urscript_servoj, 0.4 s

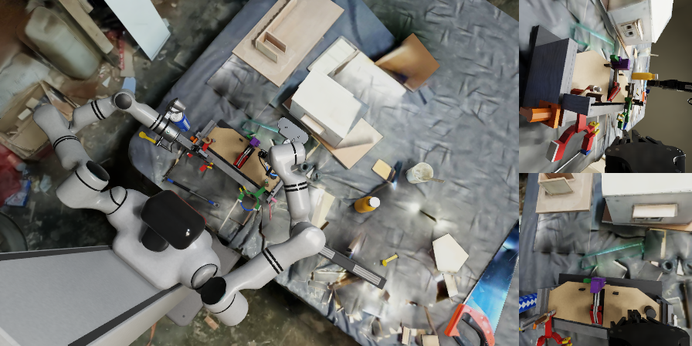R joints 79 81 -119 -65 -91 -93 225, 389 -70 167, 3 21 -98, 9 -97 -21, 4. L joints -12 -69 107 103 -122 -61 -22, 264 94 163, 9 -85 -52, 14 -50 85, 12. Camera 179 -200 1321, 14 11 -98, 63 -78 0
servoj([1.3839, 1.4079, -2.0770, -1.1380, -1.5863, -1.6225, 3.9241]) # right
rq_move(237) # right
servoj([-0.2033, -1.1968, 1.8609, 1.7959, -2.1238, -1.0686, -0.3855]) # left
rq_move(206) # left

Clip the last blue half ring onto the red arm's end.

servoj([1.4348, 1.4962, -2.0734, -1.1958, -1.5810, -1.5957, 4.2394]) # right
rq_move(255) # right
servoj([-0.0593, -1.3624, 1.8046, 1.6997, -2.1755, -1.1420, -0.0849]) # left
rq_move(208) # left
